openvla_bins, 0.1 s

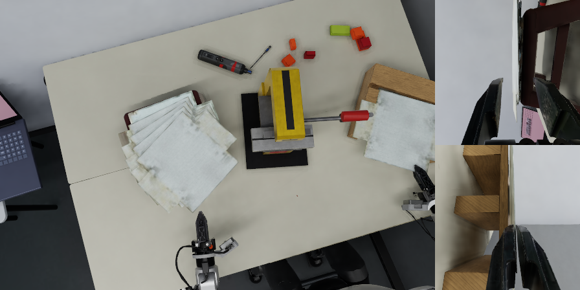R 571 68 1165, -45 -88 15, 0 -17 -98, 2. L -45 188 1085, -11 -98 14, 0 14 99, 34. Camera 1261, 0 -14 -99

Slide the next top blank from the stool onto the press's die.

128 128 128 128 128 128 0 128 128 128 128 128 128 107
